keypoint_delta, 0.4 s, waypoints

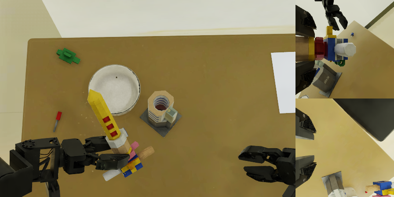R 277 1054 104, -68 72 13, -45 -55 70, 32. L -68 991 131, 90 41 16, -41 66 63, 48. Camera 1156, 0 96 27, 100 0 0

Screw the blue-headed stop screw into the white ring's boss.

R557530480483489491517509524 L500500500518471472482529528
